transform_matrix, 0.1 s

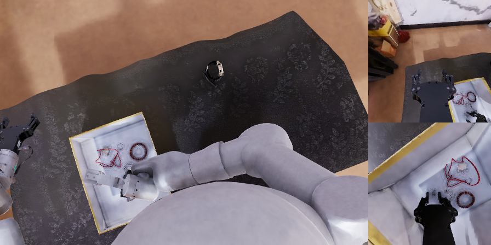R 214 178 36, 17 30 -94, 86 -51 -1, 30. L 456 365 265, 78 -15 -60, -17 -99 2, 69. Camera 142 -6 1194, 17 -6 -98, -32 -95 0
right matrix: 0.483 0.859 0.168 0.214 0.807 -0.512 0.296 0.178 0.341 -0.007 -0.940 0.036; gripper: 0.030
left matrix: 0.597 -0.170 0.784 0.456 -0.085 -0.985 -0.150 0.365 0.798 0.023 -0.602 0.265; gripper: 0.069

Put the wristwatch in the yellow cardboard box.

right matrix: 0.477 0.863 0.166 0.214 0.811 -0.505 0.295 0.177 0.339 -0.006 -0.941 0.035; gripper: 0.034
left matrix: 0.597 -0.170 0.784 0.456 -0.085 -0.985 -0.149 0.365 0.798 0.023 -0.602 0.265
